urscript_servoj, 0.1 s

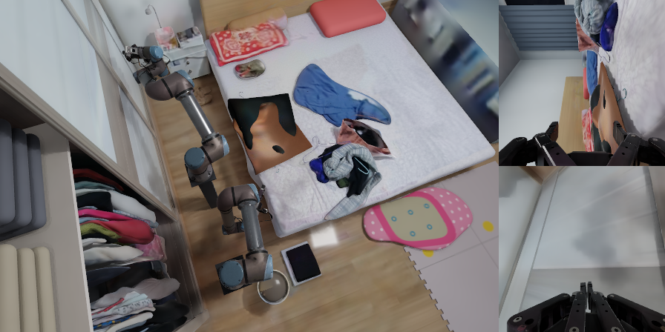R joints 193 -151 -58 4 124 -19, 233 -1249 542, 72 -60 -34, 62 78 -9, 4. L joints 170 -193 -94 107 57 -88, -368 -146 161, -68 -73 0, 1 -1 -100, 83. Camera -74 370 1977, -13 -36 -93, -94 34 0
servoj([3.3707, -2.6421, -1.0097, 0.0721, 2.1699, -0.3402]) # right
rq_move(242) # right
servoj([2.9633, -3.3649, -1.6408, 1.8615, 0.9943, -1.5391]) # left
rq_move(12) # left

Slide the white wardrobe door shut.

servoj([3.4061, -2.5835, -0.9942, 0.0341, 2.3758, -0.2975]) # right
rq_move(255) # right
rq_move(14) # left
